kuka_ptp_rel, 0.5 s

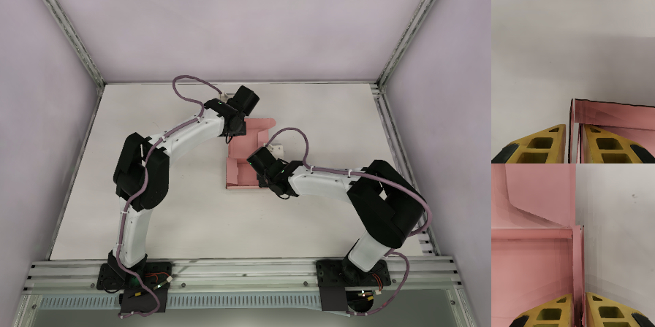R joints 45 98 51 -16 24 37, 310 -91 40, 58 1 -81, 2 -100 1, 7. L joints -38 123 103 -46 -26 -36, 445 50 111, 56 12 -82, 9 -99 -8, 10. Camera -112 -3 852, 49 -1 -87, -1 -100 0

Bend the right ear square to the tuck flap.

R: PTP_REL {A1 0.00, A2 0.01, A3 0.00, A4 -0.04, A5 0.12, A6 0.30}
R: GRIP(3.6)
L: PTP_REL {A1 0.02, A2 0.24, A3 0.29, A4 0.03, A5 -0.31, A6 -0.22}
L: GRIP(0.0)
